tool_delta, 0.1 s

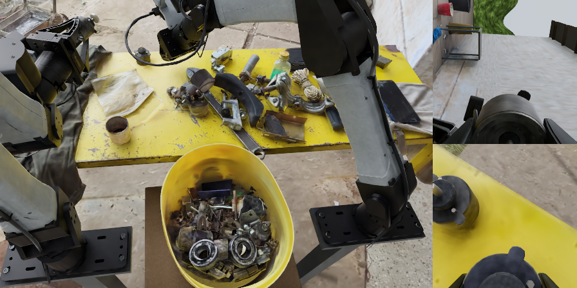R -89 510 647, -46 78 43, 74 6 67, 38. L -246 378 520, 21 -6 98, -8 -100 -5, 38. Camera 567, 5 82 57, 100 -6 0

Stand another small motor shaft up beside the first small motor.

R495505515497502497462 L500500500500500500462
